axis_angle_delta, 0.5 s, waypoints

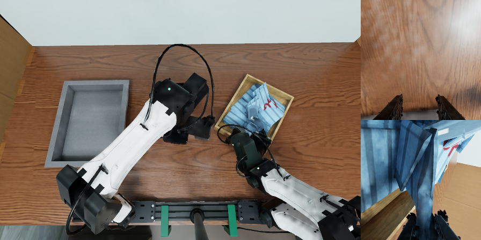R 273 -250 80, 71 -52 -48, 46 -16 87, 12. L 241 59 194, -1 0 -100, -99 13 1, 26. Camera 64 35 799, 35 3 -94, 1 -100 -3

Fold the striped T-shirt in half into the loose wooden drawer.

right position: 0.5 0.4 0.1; rotation: 0.71 0.39 0.59 0.8; gripper: 0.0
left position: 0.0 0.0 0.0; rotation: -0.63 -0.75 -0.18 0.1; gripper: 2.7
